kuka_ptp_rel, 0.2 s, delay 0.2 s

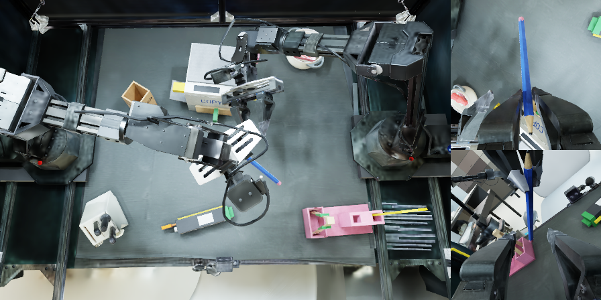R joints -27 28 1 70 111 -84, -18 -74 219, -99 -4 -10, 4 75 -65, 35. L joints -14 17 -21 12 71 41, -76 -45 250, 9 -42 -90, -51 76 -40, 10. Camera -236 -4 906, 25 0 -97, -1 -100 0

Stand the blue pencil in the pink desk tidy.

R: PTP_REL {A1 2.28, A2 -1.53, A3 2.55, A4 0.87, A5 -2.62, A6 -0.63}
R: GRIP(34.5)
L: GRIP(0.0)
